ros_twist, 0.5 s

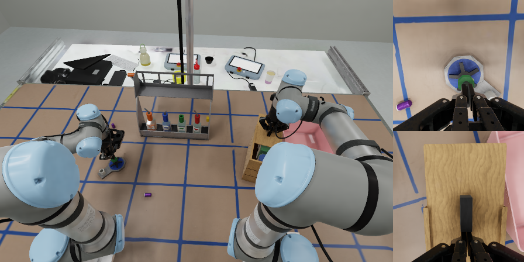R 497 -387 198, 0 0 -100, -27 -96 0, 4. L 411 355 82, 0 1 -100, -100 2 0, 7. Camera -110 -63 949, 63 1 -78, 4 -100 1

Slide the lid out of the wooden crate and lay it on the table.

right_twist: {linear: {x: 0.039, y: -0.011, z: 0.000}, angular: {x: 0.00, y: 0.00, z: 0.00}}
right_gripper: {position: 0.004}
left_twist: {linear: {x: -0.018, y: 0.017, z: 0.022}, angular: {x: 0.00, y: 0.00, z: 0.00}}
left_gripper: {position: 0.000}
